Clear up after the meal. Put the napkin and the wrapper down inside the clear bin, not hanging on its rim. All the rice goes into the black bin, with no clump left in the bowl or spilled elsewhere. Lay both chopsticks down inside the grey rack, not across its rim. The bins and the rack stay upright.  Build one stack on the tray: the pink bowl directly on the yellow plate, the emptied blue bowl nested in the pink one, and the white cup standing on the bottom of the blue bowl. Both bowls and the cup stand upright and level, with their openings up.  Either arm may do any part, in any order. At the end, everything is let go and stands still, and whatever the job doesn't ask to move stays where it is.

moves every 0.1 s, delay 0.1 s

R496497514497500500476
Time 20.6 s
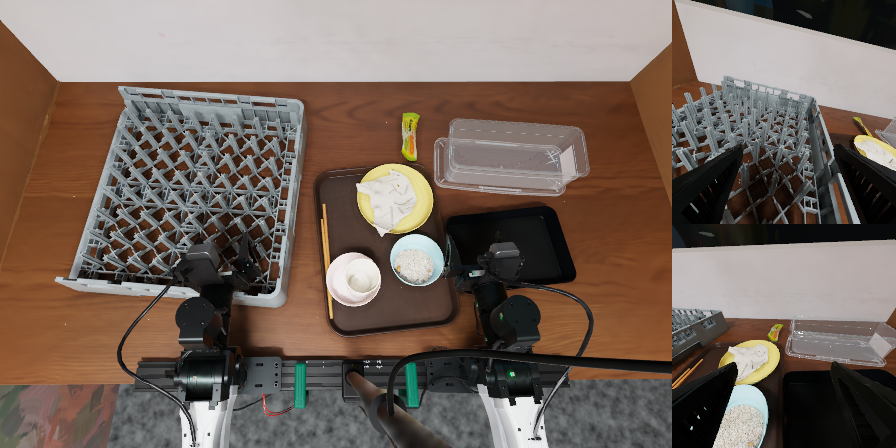C570 R569682311492513599600500508092 L448681311498515599598479505091

R492495528494500500476
R493501524492500500489
R494495527494502501500
R494486534497503501500
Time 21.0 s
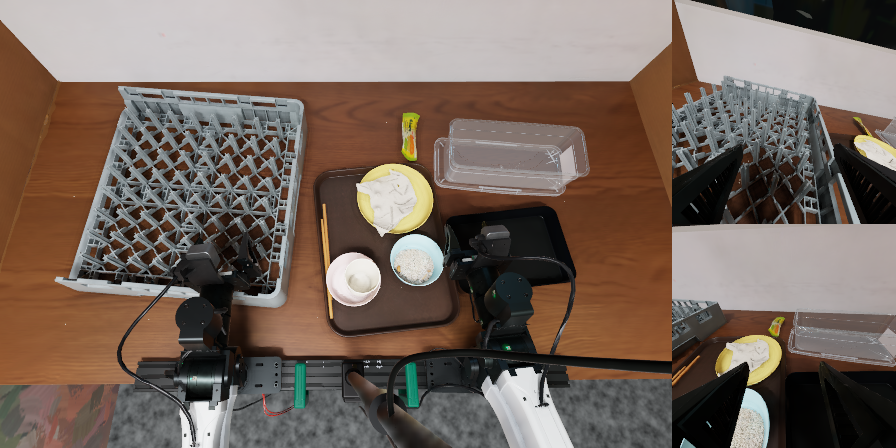C570 R567684318491522597600500510068 L448681311498515599598479505091

R492485542495503501500
R495489532496503501500
R494489533497503501500
R493486538497503502500
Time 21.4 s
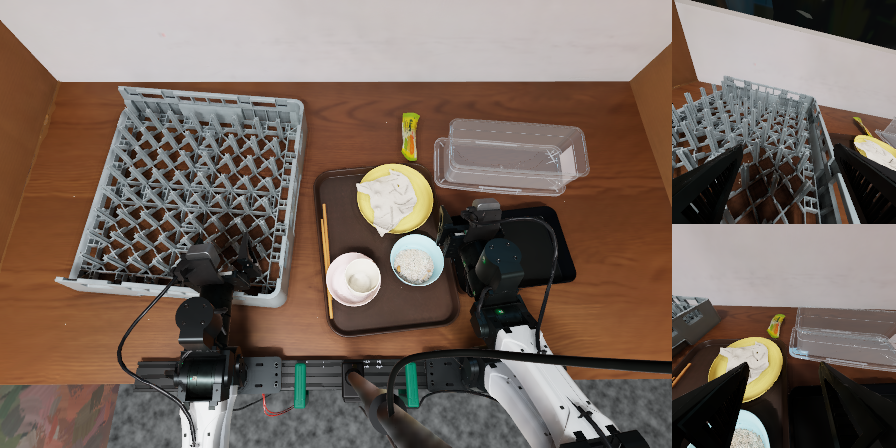C570 R565685329492531595600500508068 L448681311498515599598479505091

R490488545495503502500
R492488535497503502500
R492491534496503501500
R492494537494503501500
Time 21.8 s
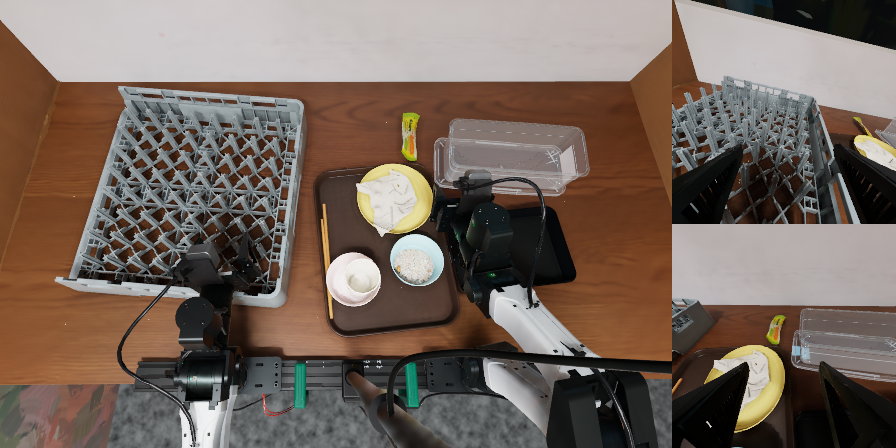C570 R563684341494539592600501506068 L448681311498515599598479505091

R490494545493503501500
R491492535496502501500
R491492535497502501500
R490494538495503501500
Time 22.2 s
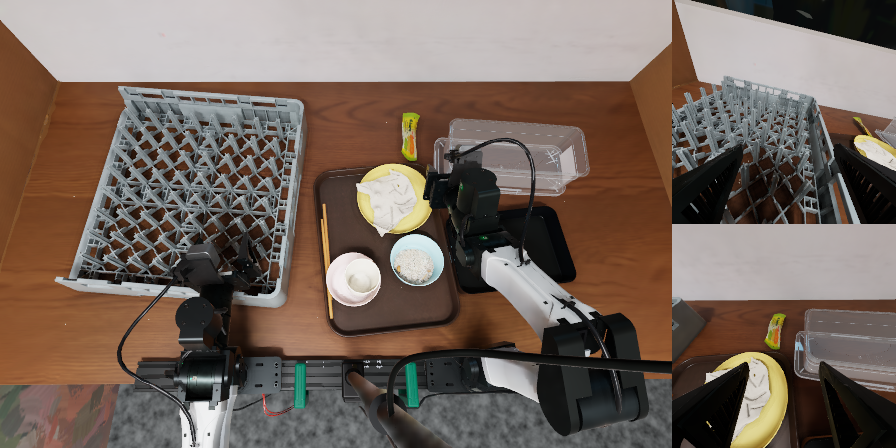C570 R561686352496548588600502504068 L448681311498515599598479505091

R488495545493503501500
R490493536496502501500
R490492536496502501500
R489494539494503501500
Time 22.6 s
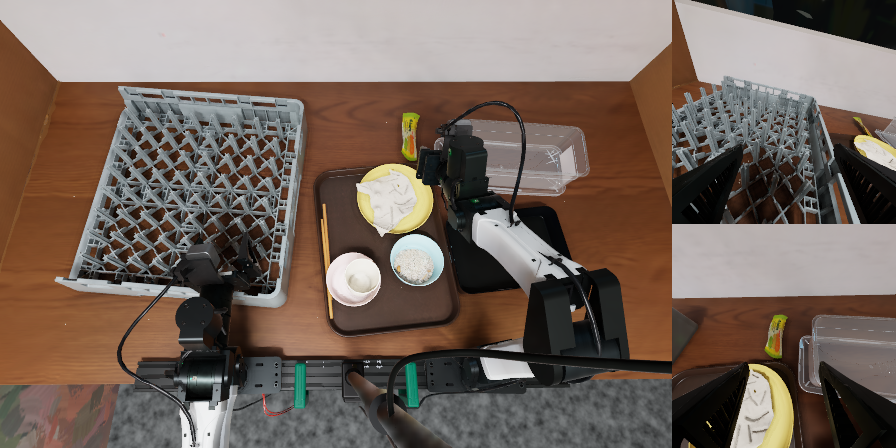C570 R558687363497557582600502502068 L448681311498515599598479505091

R488496546493503501500
R489494536496502501500
R490494536497502501500
R489495540495502501500
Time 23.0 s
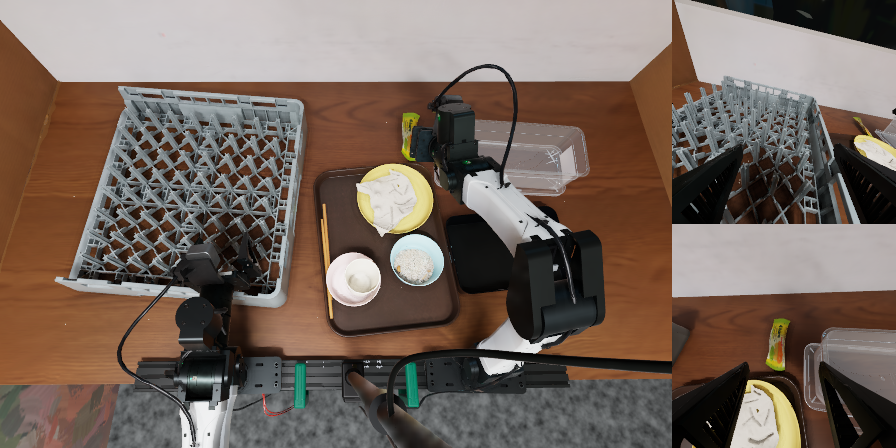C570 R556688375499565576600502500068 L448681311498515599598479505091

R488497547493503501500
R490497536495503501500
R492506532493503500500
R493515530489503500500
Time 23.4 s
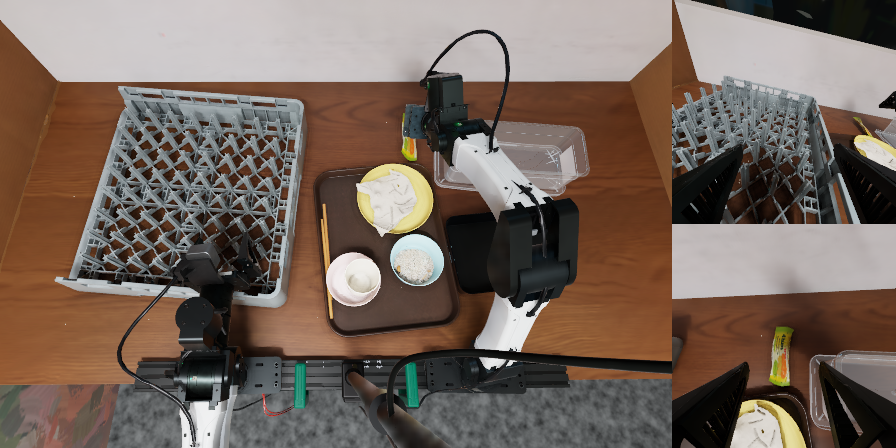C570 R554689386500573568600502498068 L448681311498515599598479505091

R494516527491502500500
R497521518492502500500
R499519511492502500500
R500517510493502500500
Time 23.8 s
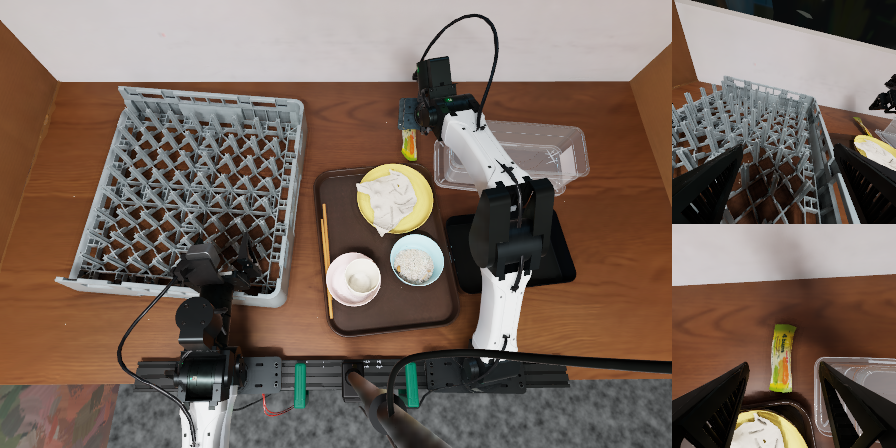C570 R553697392502582557600500496068 L448681311498515599598479505091

R500517509494502501500
R500515508495502501500
R499509507497501501500
R498507506498501501500
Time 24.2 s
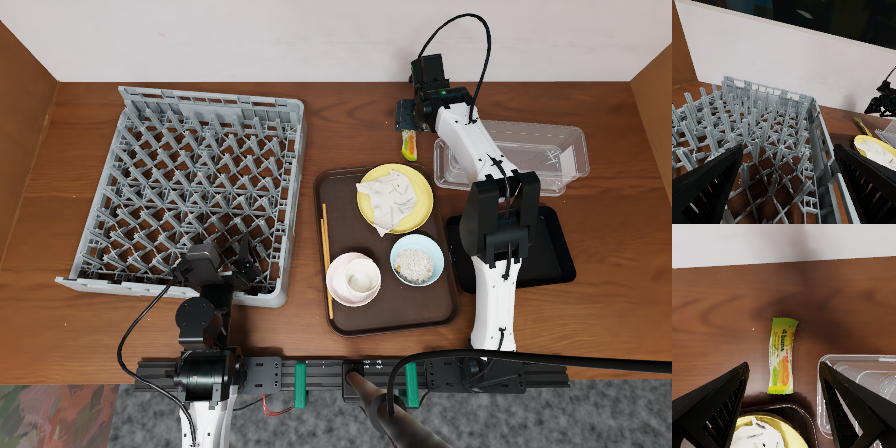C570 R552702392503587549600499495068 L448681311498515599598479505091

R498506506498501501500
R498508505497501501500
R498510505497500502500
R498511504496500502500
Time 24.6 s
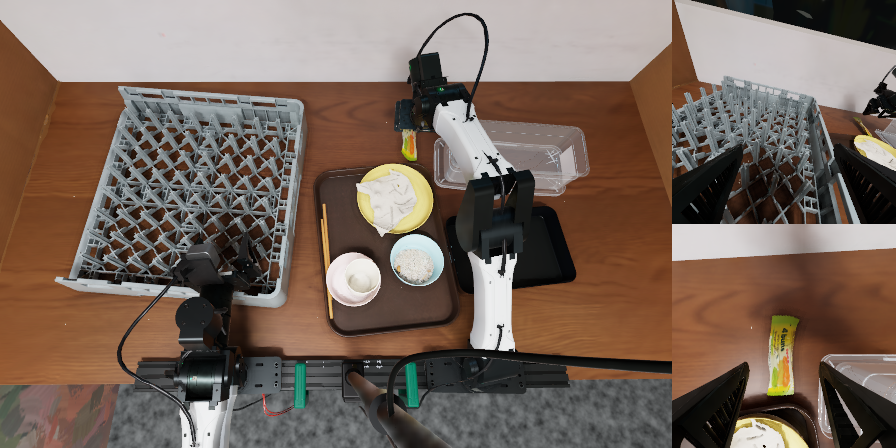C570 R552705393504589545600499495068 L448681311498515599598479505091

R498509504497500502500
R499505505
R500502505
R500501505
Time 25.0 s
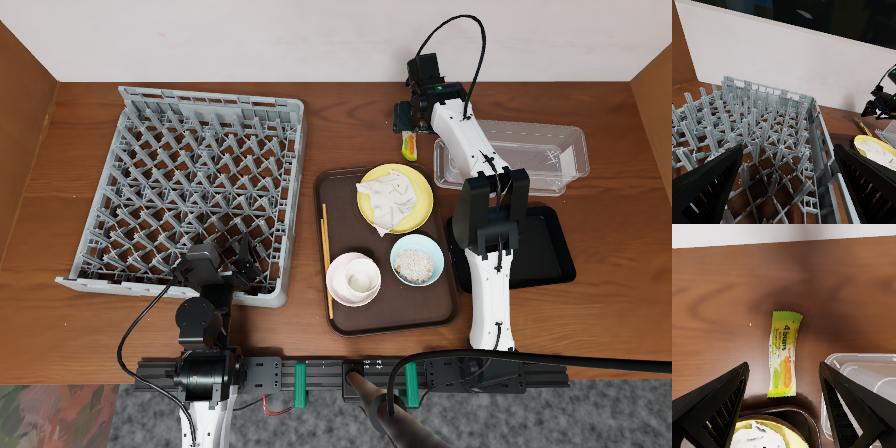C570 R552707393503591542600499495068 L448681311498515599598479505091

R500501505
R500502504
R500503502
hold
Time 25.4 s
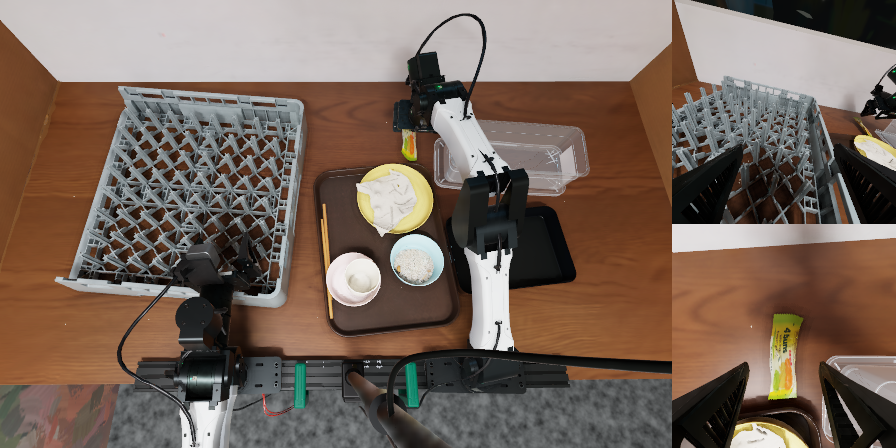C570 R552707394502591542600500495068 L448681311498515599598479505091

hold
hold
hold
hold
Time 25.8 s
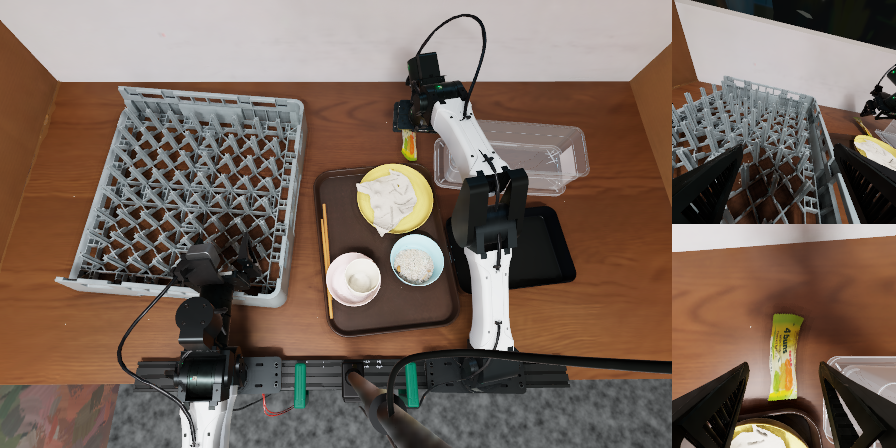C570 R552708394502591542600500495068 L448681311498515599598479505091

hold
R501511498498501499500
R501521496496501499500
R501526495496501499500
R501525496497502499500
R501522496497502499500
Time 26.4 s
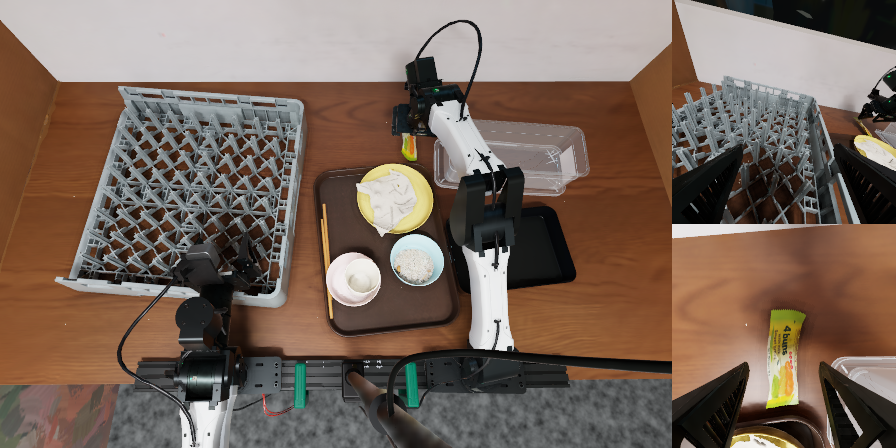C570 R552712394502591541600500494068 L448681311498515599598479505091

R501523495496502499500
R501523495496501499500
R501519497
R501514499499501499500
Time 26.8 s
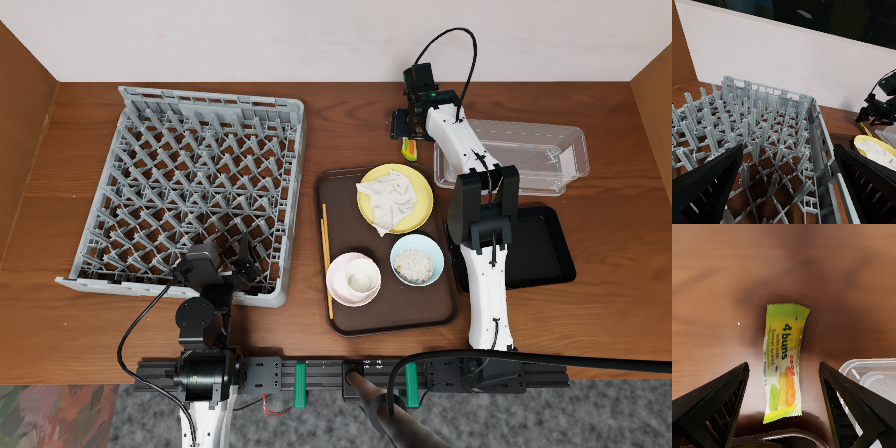C570 R552717394503592538600500492068 L448681311498515599598479505091

R501512500
R501513500499502499500
R501512500
R501507501
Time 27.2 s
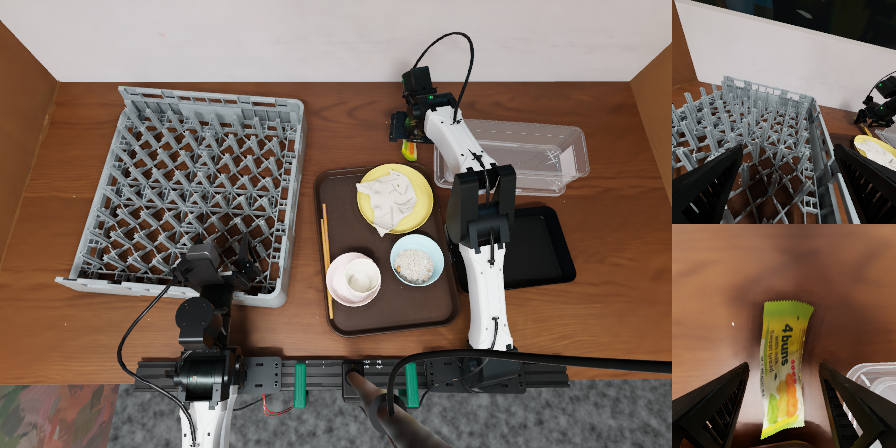C570 R552721394503593537600500491068 L448681311498515599598479505091

R501501502
R501499502
R501498502
R501499501
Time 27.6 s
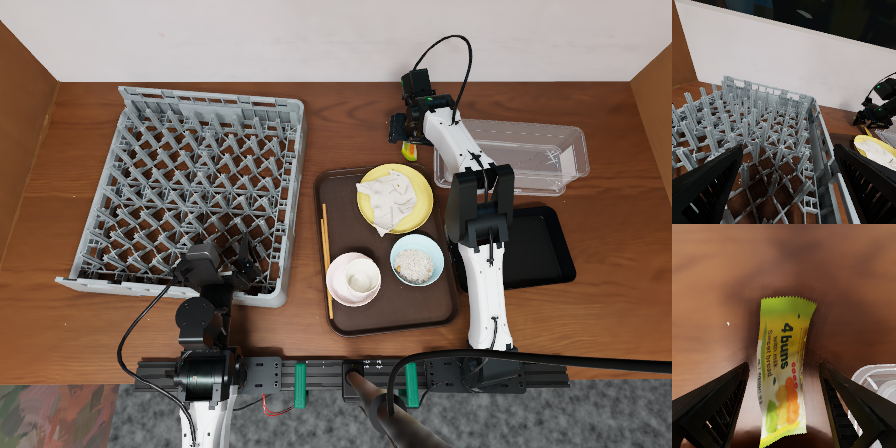C570 R551722394503593537600500491068 L448681311498515599598479505091

hold
hold
hold
hold
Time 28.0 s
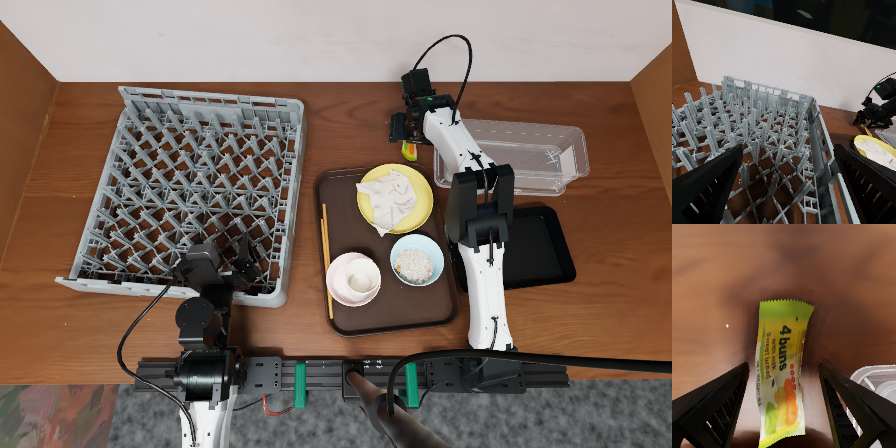C570 R552722394504593538600500490068 L448681311498515599598479505091

hold
hold
R500500500500500500460
R500500500500500500460
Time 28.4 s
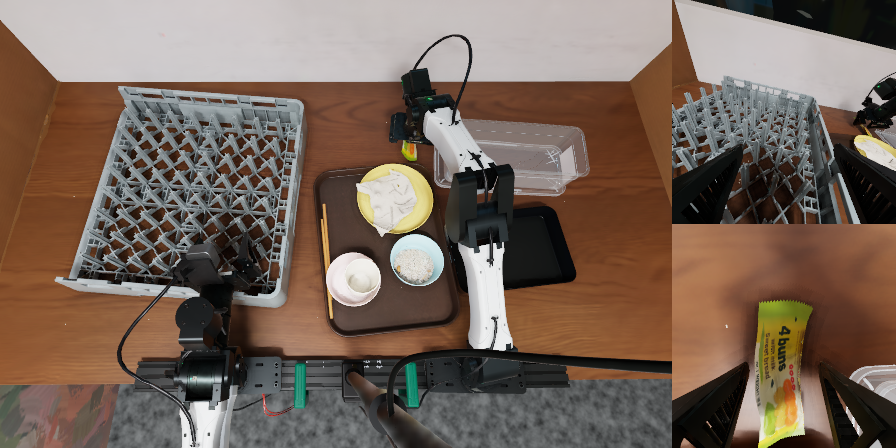C570 R552722394504592538600499490057 L448681311498515599598479505091

R500500500500500500460
R500500499500500500471
R500500499500500501479
R500500499500500501478
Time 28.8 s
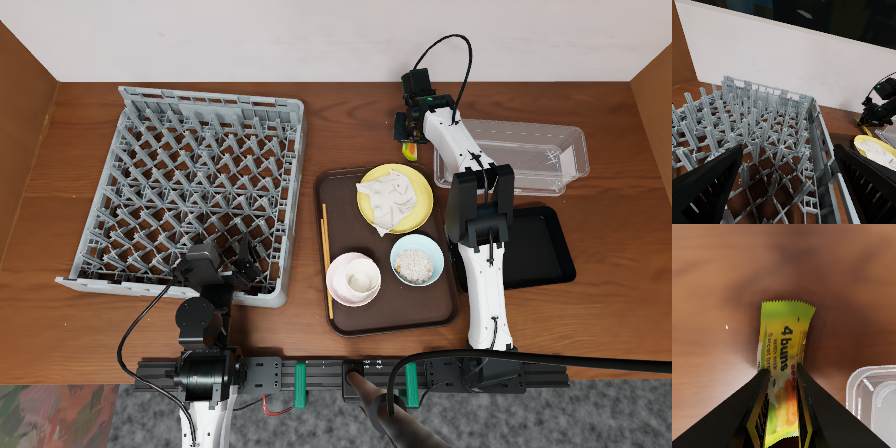C570 R552722394504592538600499490022 L448681311498515599598479505091

R500501498499500500478
R499483498502503503490
R500465498505506505490
R500444498508510508490
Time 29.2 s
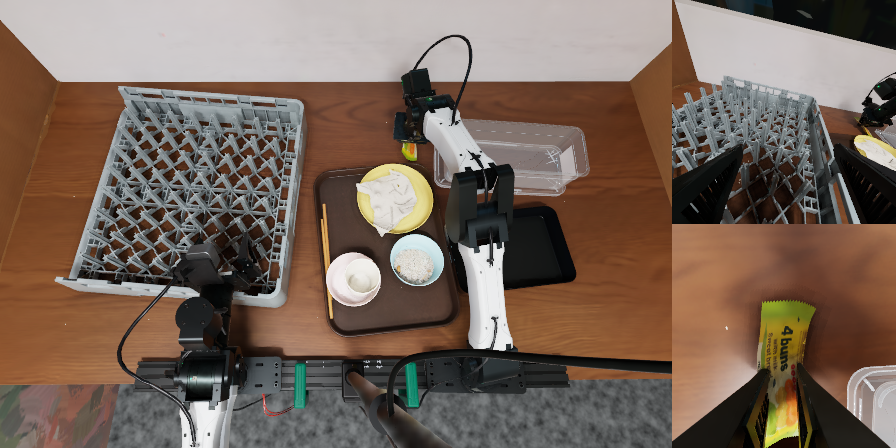C570 R552722395504592538599500490022 L448681311498515599598479505091

R499424501512514511490
R498410506515515513490
R498407506516515514490
R502416504515516514490
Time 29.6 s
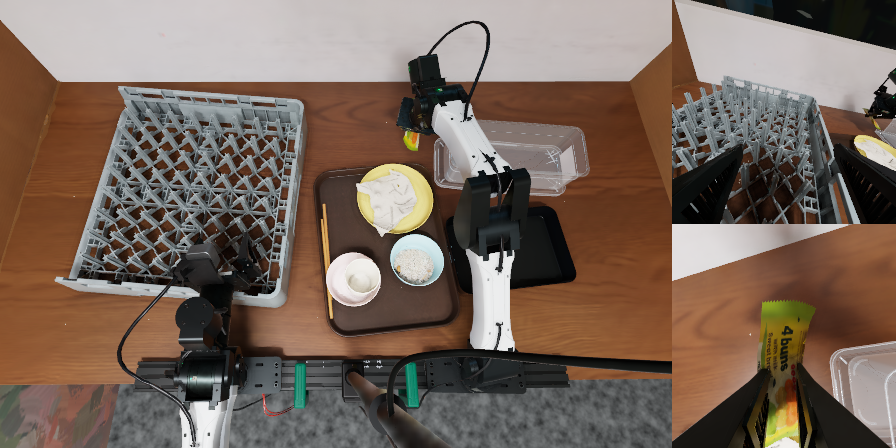C570 R552705394502589546597509477022 L448681311498515599598479505091

R505420503514517515490
R515436496510519514490
R524449491507521514490
R533467485502521513490
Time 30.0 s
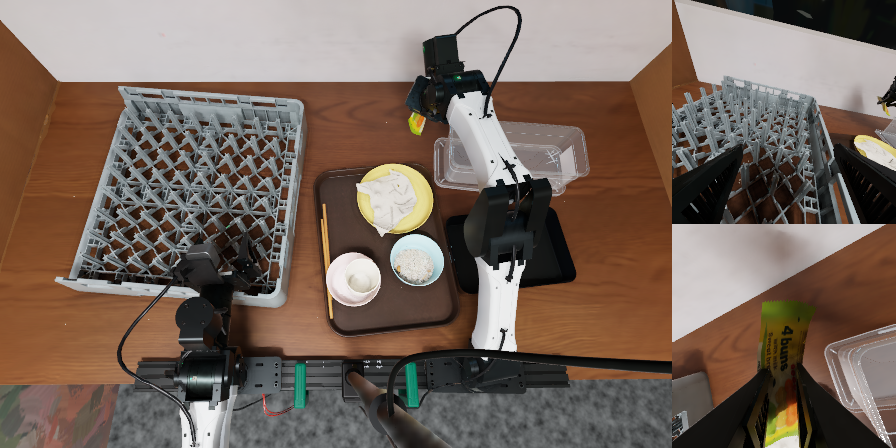C570 R555688394501584554589523461022 L448681311498515599598479505091

R537484480498521512490
R528493484497516509490
R527492484498515509490
R530487484499516510490
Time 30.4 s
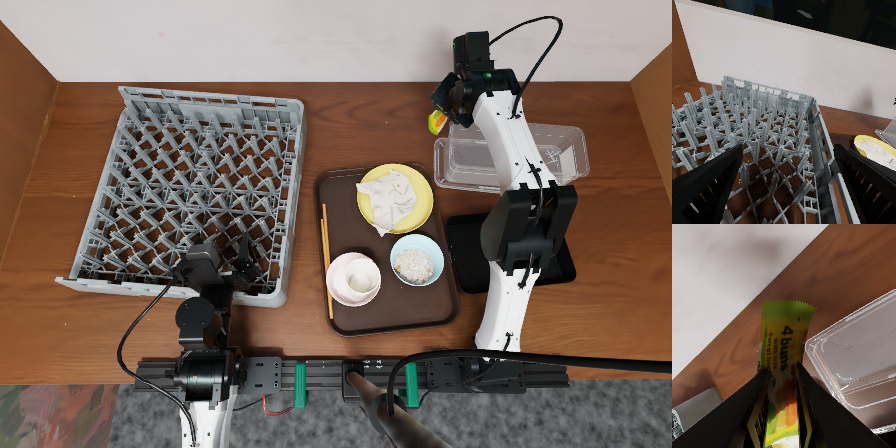C570 R567686389505586550576529442022 L448681311498515599598479505091

R521484486500512509490
R526480487501514509490
R530481485500516509490
R522483487501512508490
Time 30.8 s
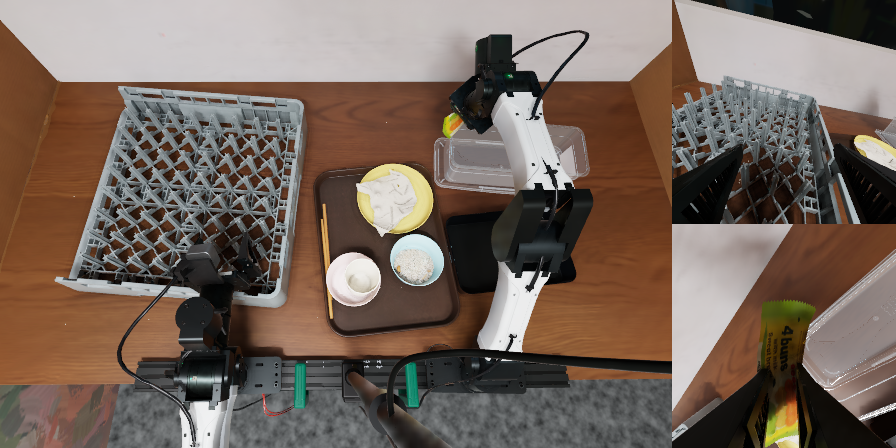C570 R577687385506589546564532430022 L448681311498515599598479505091

R526482489502514508490
R530481488501516509490
R521480490502512507490
R527477493503514508489
